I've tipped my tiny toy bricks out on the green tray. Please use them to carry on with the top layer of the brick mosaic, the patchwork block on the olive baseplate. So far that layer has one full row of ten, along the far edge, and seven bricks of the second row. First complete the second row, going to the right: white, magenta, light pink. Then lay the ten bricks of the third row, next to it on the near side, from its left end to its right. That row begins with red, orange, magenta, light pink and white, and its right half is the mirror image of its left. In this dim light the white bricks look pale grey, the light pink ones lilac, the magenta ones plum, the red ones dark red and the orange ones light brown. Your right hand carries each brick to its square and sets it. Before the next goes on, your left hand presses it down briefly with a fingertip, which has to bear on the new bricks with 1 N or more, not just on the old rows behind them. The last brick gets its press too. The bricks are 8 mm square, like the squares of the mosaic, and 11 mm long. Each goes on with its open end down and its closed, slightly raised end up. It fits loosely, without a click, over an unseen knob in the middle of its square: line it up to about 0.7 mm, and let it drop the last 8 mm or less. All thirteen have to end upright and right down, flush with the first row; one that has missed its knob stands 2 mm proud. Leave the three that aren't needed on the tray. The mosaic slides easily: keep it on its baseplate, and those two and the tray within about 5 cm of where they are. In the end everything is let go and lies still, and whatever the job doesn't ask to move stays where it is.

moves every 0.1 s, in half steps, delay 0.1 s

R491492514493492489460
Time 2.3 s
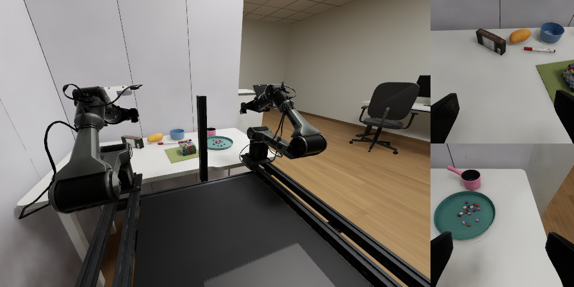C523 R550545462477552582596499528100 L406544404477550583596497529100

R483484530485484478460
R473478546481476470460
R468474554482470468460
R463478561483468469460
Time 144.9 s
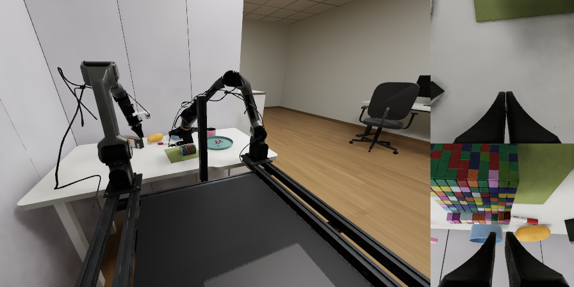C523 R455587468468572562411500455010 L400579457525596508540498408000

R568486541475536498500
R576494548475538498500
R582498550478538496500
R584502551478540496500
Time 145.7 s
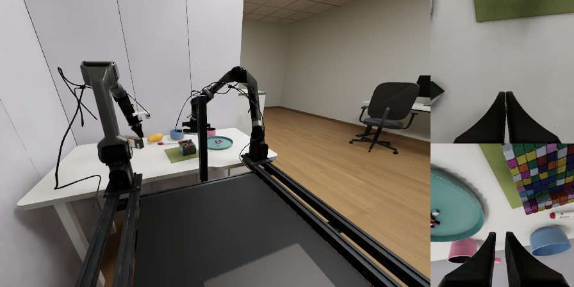C523 R475586483491586550400493494010 L401579457525596508539498408000

R553506525486524497500 L568504530504524501500
R558508529485526499500 L577508536504528501500
R558508529485526499500 L578510536504528501500
R554508528487526500500 L577512534504528501500
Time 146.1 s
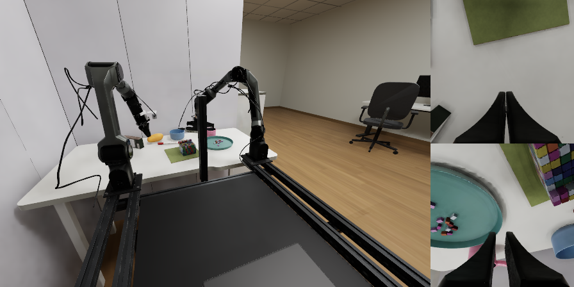C523 R483587487497590544401493508010 L411579461525597507527500404000

R550508526487526500500 L580514532504528501500
R551510524487528500500 L582514533504528501500
R549510524487526500500 L578514532503526499500
R548512526485526501500 L581518529503526499500
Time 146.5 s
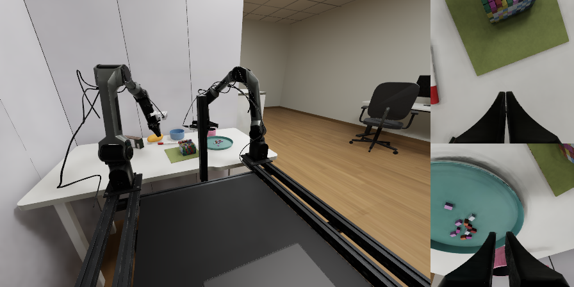C523 R490589493503593538403493524010 L424581466525597504511502401000

R548514526485528501500 L584522527503526499500
R543514524487526502500 L582522525503524499500
R541518521485526501500 L584526519503522499500
R541520521484526503500 L586532515503522499500
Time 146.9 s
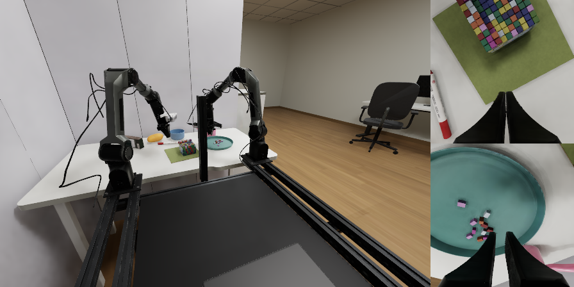C523 R497591497506595530408494539010 L437584470525597501497502400000

R539520520484526503500 L583532512501522498500
R541524521482530504500 L556522509501514498500
R541530523481532506500 L532512507501506498500
R531522515484524503500 L516506503
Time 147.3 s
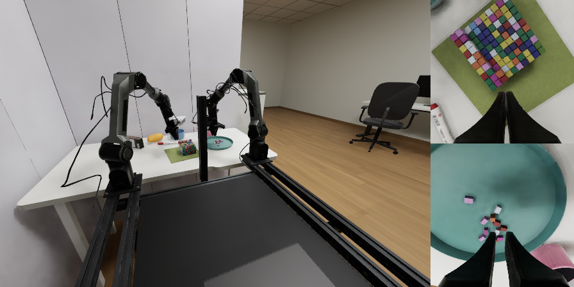C523 R503595502507598521416495553010 L447588471525597499486503401000

R526524509484522503500 L511504504
R523526508483520505500 L511504504
R521526505483520505500 L512504502
R518520502488514504500 L510504501
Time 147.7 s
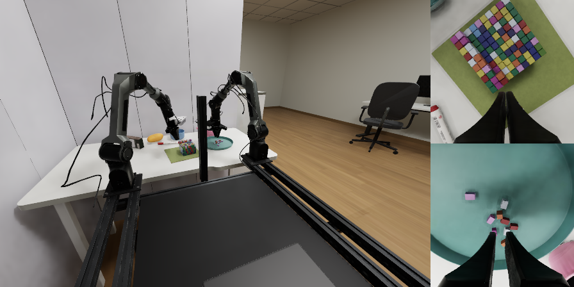C523 R507598505507599513423497563010 L447588471525597499486503401000

R511518500489512502500 L506502502
R507518498490510503500
R505518498490510505500
R506518496488510504500
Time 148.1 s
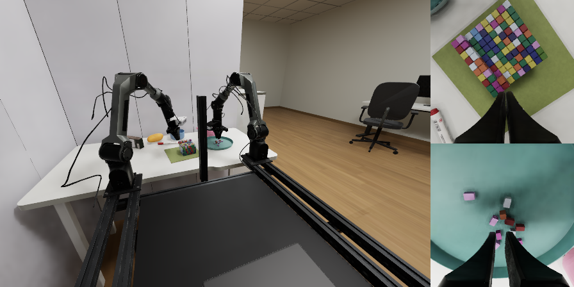C523 R509602506505600506429499570010 L448588472525597499486503401000

R504518499490510505500
R504518499490510503500
R505512498491508501500
R501506496495550502500
